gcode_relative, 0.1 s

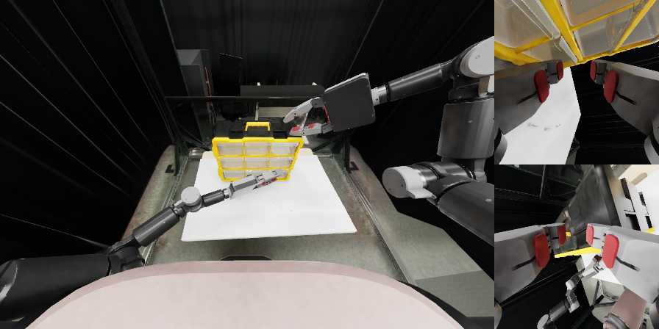R 591 -186 347, 40 69 -61, -31 -53 -79, 47. L 507 -163 107, 44 -89 -12, -25 -24 94, 63. Base. Camera 78 -1 678, 66 -1 -75, -1 -100 0

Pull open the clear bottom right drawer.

T1 G91 G1 X-0.1 Y-0.1 Z-0.8 A0.0 B0.0 C0.0 S47.4
T2 G91 G1 X0.5 Y-0.5 Z-0.1 A0.0 B0.0 C0.0 S62.5
M100 (base) 0.2 0.2 0.0
